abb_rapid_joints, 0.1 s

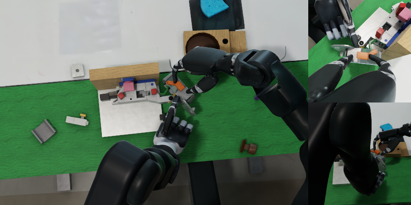R joints -68 -36 54 26 15 -4 46, 483 -60 140, -44 38 -81, 70 71 -4, 33, tips 6 95 173, 8 145 187, -6 94 121, -25 98 124, -43 98 120. L joints -120 -3 -141 -16 90 -16 -24, 451 -42 105, 96 -29 0, 1 2 -100, 60, tips 5 105 165, 4 185 166, 14 113 108, 34 116 106, 51 119 104. Camera 306 23 1218, 13 -1 -99, -5 -100 0
T_ROB_R: MoveAbsJ [-67.6,-36.2,54.5,26.4,14.5,-4.2,46.3], vmax, fine, tool0;
T_ROB_R: g_MoveTo 32.6;
T_ROB_R: Set_thumb [6.5,94.6,172.6];
T_ROB_R: Set_index [8.0,145.5,187.4];
T_ROB_R: Set_middle [-6.4,94.3,120.6];
T_ROB_R: Set_ring [-24.6,97.7,123.7];
T_ROB_R: Set_little [-42.9,98.4,120.0];
T_ROB_L: MoveAbsJ [-120.2,-3.4,-141.3,-15.8,89.6,-15.7,-23.6], vmax, fine, tool0;
T_ROB_L: g_MoveTo 60.0;
T_ROB_L: Set_thumb [4.6,105.4,165.2];
T_ROB_L: Set_index [4.4,185.4,166.2];
T_ROB_L: Set_middle [13.9,112.7,108.3];
T_ROB_L: Set_ring [34.5,115.7,106.2];
T_ROB_L: Set_little [51.2,119.4,104.3];

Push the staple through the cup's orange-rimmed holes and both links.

T_ROB_R: MoveAbsJ [-68.3,-36.7,53.8,25.6,15.3,-3.4,46.3], vmax, fine, tool0;
T_ROB_R: g_MoveTo 39.1;
T_ROB_R: Set_thumb [6.5,94.9,172.5];
T_ROB_R: Set_index [8.0,145.0,187.3];
T_ROB_R: Set_little [-42.9,98.4,119.9];
T_ROB_L: g_MoveTo 65.5;
T_ROB_L: Set_thumb [4.4,105.6,165.2];
T_ROB_L: Set_index [4.4,184.9,166.3];
